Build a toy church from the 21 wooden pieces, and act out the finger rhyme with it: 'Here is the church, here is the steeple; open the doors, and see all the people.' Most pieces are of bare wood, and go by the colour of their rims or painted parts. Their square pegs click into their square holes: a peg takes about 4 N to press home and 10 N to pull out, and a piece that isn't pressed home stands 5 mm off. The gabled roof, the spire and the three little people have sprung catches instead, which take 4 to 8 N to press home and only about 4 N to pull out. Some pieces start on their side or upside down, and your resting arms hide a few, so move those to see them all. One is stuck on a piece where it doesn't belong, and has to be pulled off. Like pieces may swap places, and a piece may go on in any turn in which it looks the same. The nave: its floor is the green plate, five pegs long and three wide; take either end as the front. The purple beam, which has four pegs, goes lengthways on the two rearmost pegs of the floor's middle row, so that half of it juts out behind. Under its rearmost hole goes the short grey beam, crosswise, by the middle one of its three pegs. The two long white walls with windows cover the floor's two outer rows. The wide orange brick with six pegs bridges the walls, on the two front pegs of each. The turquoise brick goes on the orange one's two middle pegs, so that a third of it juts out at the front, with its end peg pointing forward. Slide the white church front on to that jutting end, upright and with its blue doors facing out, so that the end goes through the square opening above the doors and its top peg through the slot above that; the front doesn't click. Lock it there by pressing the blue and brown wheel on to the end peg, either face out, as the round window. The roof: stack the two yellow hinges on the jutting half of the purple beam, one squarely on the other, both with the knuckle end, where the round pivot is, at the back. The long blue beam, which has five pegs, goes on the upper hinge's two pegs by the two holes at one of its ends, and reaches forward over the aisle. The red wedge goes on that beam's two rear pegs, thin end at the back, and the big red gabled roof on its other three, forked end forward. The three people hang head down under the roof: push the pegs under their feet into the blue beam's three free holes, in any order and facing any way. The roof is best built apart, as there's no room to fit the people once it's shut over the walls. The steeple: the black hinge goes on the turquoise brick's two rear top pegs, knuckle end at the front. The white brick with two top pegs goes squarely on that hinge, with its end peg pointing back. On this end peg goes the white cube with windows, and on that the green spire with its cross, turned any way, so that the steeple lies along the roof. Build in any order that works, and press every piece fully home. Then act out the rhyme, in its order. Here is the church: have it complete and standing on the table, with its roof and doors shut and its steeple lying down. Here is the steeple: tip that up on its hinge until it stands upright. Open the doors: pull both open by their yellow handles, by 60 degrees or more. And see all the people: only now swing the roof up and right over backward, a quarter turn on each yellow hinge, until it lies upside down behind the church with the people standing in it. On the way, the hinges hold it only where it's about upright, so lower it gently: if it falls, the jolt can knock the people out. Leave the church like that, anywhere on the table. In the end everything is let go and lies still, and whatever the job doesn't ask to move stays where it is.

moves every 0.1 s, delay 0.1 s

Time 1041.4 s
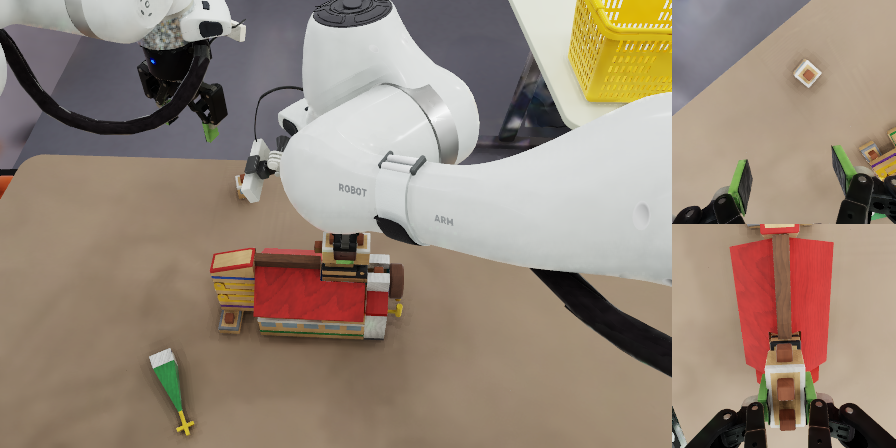C551 R506651362500600500504500600032e581558272 L443650421500600500588500452076e407575306

R499506501
R499505501
R500504500
hold
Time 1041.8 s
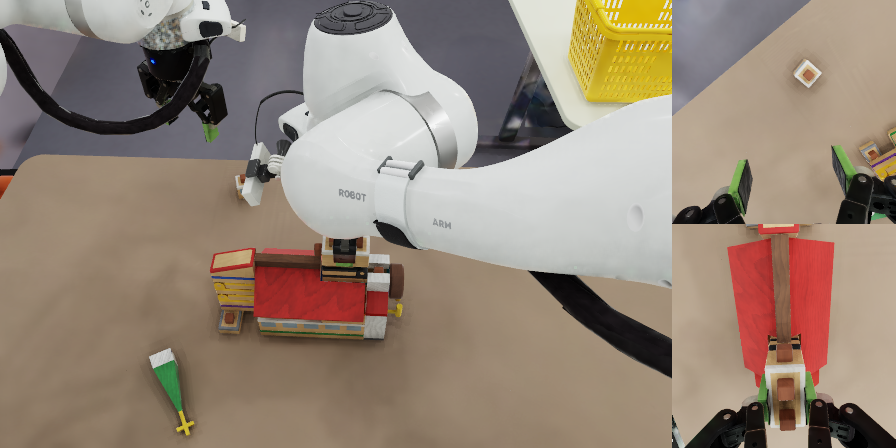C551 R505653362500600501504499600032e581558272 L443650421500600500588500452076e407575306

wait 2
R500504500
R500507500
R500508500
R500510500
R500509500
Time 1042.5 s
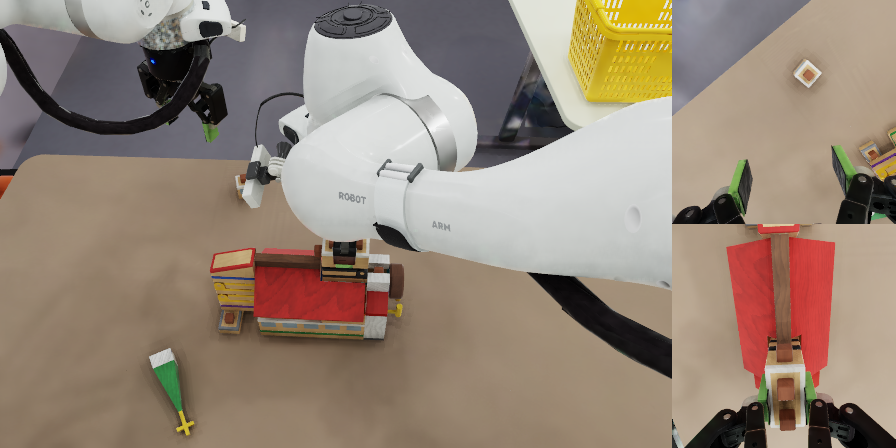C551 R505653362500600501504499600032e581558273 L443650421500600500588500452076e407575306

R500508500
R500506500
R500507500
R500503500
R500499500
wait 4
R500499500500500500514 L500500500500500500476
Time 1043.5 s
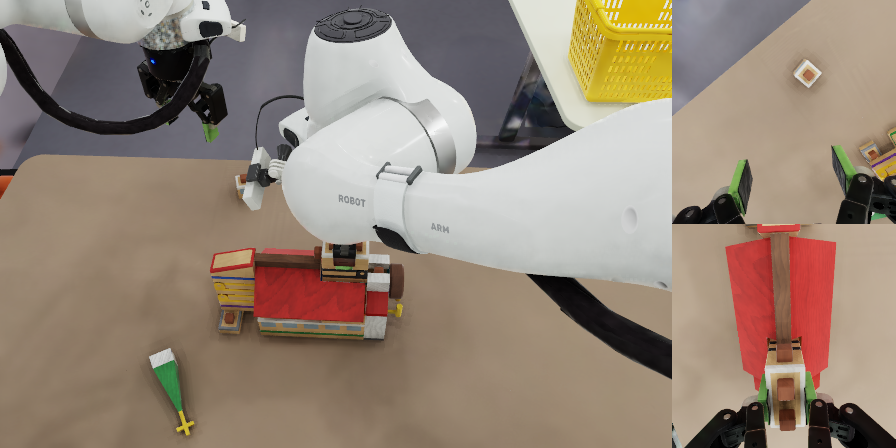C551 R505654362500600501504499600032e581558273 L443650421500600500588500452076e407575306

R500499500500500500511 L500500500500500500476
R500499500500500500511 L500500500500500500480
R500500501500500500507 L500500500500500500490
R500497501 L500497500
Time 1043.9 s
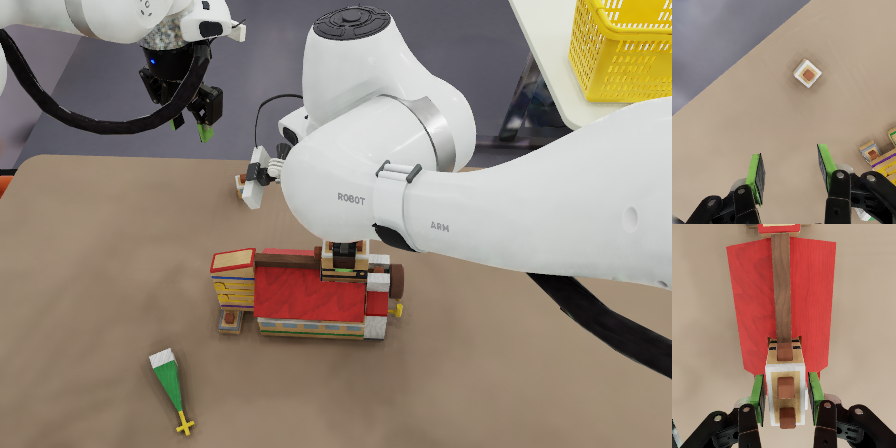C551 R505654362500600500504500600043e581558273 L443650421500600500588500452052e407575306

R500492501 L501494500501499500500
R501480501 L503493499504497500500
R502472501500501500500 L505495498506494501500
R505474508500504500500 L507507496510491502500
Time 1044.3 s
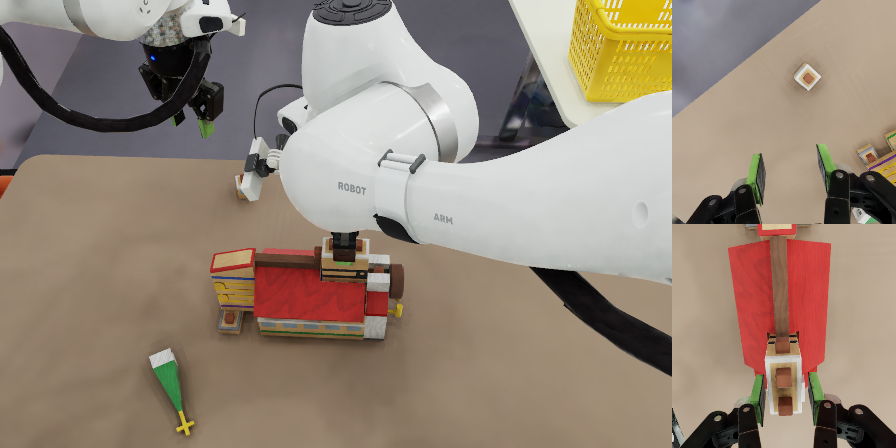C551 R506649363500600501504499600043e581558272 L444648421500600503589501455052e407573305

R508482513499507501500 L509516497512489503500
R512493521499509501500 L510522496514488503500
R513497524499511500500 L509520496514488502500
R513498525500512500500 L509519496514488501500
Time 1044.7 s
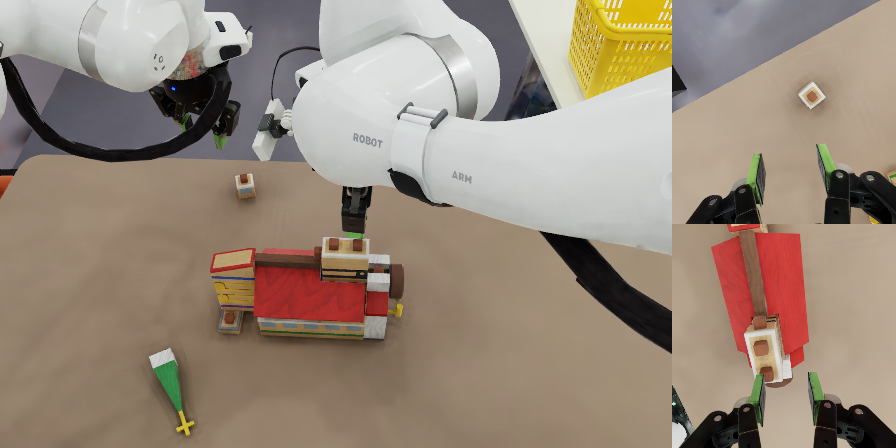C551 R510642369500600500516500599043e582558273 L448654421496598520595510471052e408568297

R514498526500512500500 L508519496514488500500
R515497525500512500500 L509519497515488500500
R515497525500511500500 L509519497515489500500
R512498524500510500500 L510519497515489499500
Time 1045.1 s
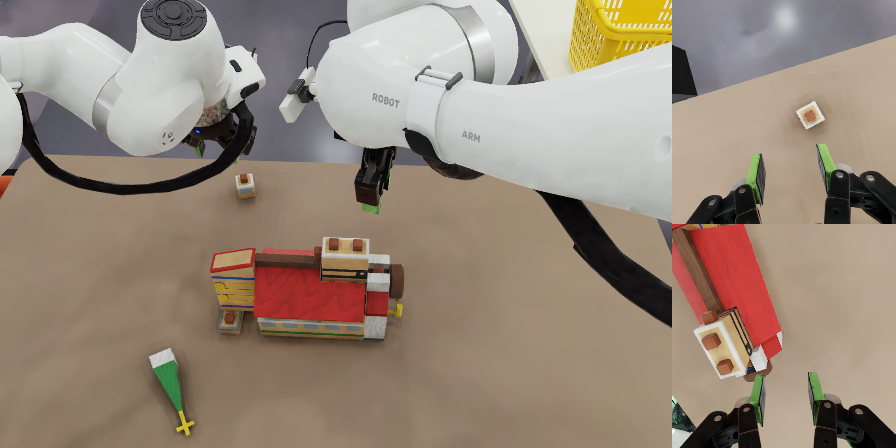C551 R516641379500600500533500594043e582560278 L452662419492592538599513490052e410565293

R512498522500510500500 L510519498515489498500
R508499516500507500500 L509519498516490498500
R505499510500504500500 L510520498516490498500
R501500503 L506511499510494498500
